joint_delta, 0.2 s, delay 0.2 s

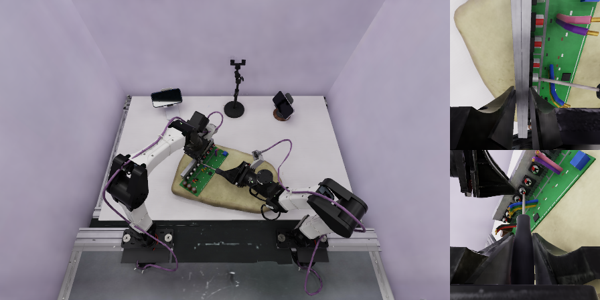R joints 46 84 18 55 -3 58, 235 -6 117, 65 74 -20, 28 -47 -84, 24. L joints -31 102 82 -53 0 2, 314 120 111, 27 -14 -95, -54 -84 -2, 17. Camera -157 3 970, 51 0 -86, 0 -100 0

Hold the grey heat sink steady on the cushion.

R501481466525506497476 L492522485473517497483
